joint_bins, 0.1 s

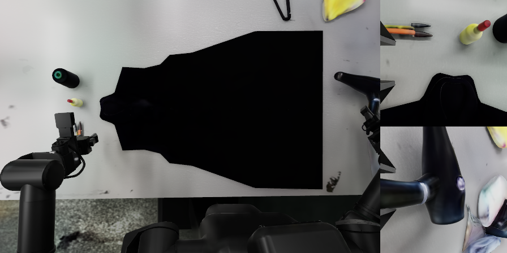R joints 14 -35 -37 -92 -36 53 5, 362 -657 96, 63 -29 -72, -42 -91 0, 44. L joints 50 58 45 -113 78 71 12, 237 522 101, 24 2 -97, 9 -100 0, 48. Camera 287 202 968, 0 -9 -100, 2 -100 9

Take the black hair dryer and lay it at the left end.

128 127 124 122 125 135 127 0 124 126 130 123 141 133 142 115
